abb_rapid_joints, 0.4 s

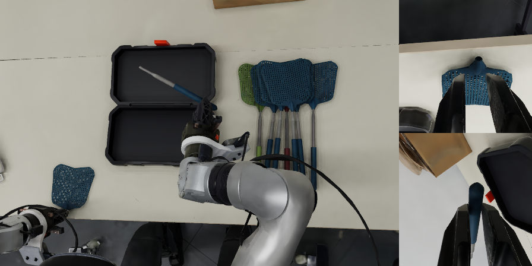R joints -117 -48 119 -26 -81 -23 66, 366 -79 155, 91 0 -40, -35 49 -79, 12. L joints -43 116 -77 -34 74 -22 -11, 159 267 33, 26 -4 -96, 11 99 -1, 19. Camera 145 -201 864, 22 17 -96, 2 -98 -17
T_ROB_R: MoveAbsJ [-116.6,-47.8,118.5,-25.6,-81.1,-23.3,65.8], vmax, fine, tool0;
T_ROB_R: g_MoveTo 11.7;
T_ROB_L: MoveAbsJ [-42.9,116.4,-77.3,-34.4,74.0,-22.0,-10.6], vmax, fine, tool0;
T_ROB_L: g_MoveTo 19.4;

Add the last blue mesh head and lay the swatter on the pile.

T_ROB_R: g_MoveTo 0.0;
T_ROB_L: MoveAbsJ [-41.0,111.8,-79.3,-31.6,76.1,-18.5,-12.2], vmax, fine, tool0;
T_ROB_L: g_MoveTo 18.9;
